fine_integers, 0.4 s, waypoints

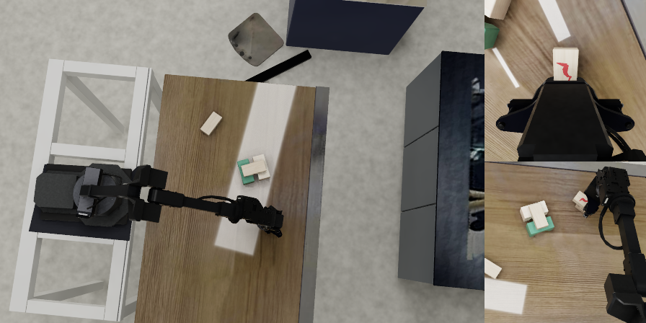R 408 -40 39, -1 0 -100, 80 -60 -1, 27. Camera 359 -109 1347, -1 16 -99, 100 6 0
40783,-4031,3900,-28042,-14030,163,2699

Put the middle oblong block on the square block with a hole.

40571,-3844,2900,-28018,-13763,311,0
